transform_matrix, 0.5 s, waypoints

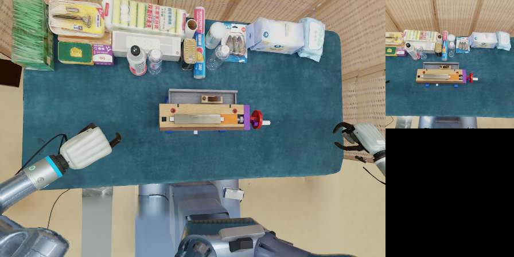R 345 -427 241, -7 57 -82, 99 10 -1, 31, tips -18 96 117, -36 121 141, -40 78 98, -55 78 85, -68 79 71. L 346 385 239, 21 -4 -98, 31 -94 11, 94, tips -2 74 140, 11 153 148, 17 79 86, 33 80 75, 51 81 71. Camera 352 246 948, 4 -20 -98, -1 -98 20
right matrix: -0.076 0.995 -0.070 0.345 0.812 0.102 0.575 -0.427 0.579 -0.013 -0.815 0.241; gripper: 0.031; thumb: -0.018 0.096 0.117; index: -0.036 0.121 0.141; middle: -0.040 0.078 0.098; ring: -0.055 0.078 0.085; little: -0.068 0.079 0.071
left matrix: 0.927 0.314 0.207 0.346 0.329 -0.943 -0.042 0.385 0.182 0.107 -0.977 0.239; gripper: 0.094; thumb: -0.002 0.074 0.140; index: 0.011 0.153 0.148; middle: 0.017 0.079 0.086; ring: 0.033 0.080 0.075; little: 0.051 0.081 0.071

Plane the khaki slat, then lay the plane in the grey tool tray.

done
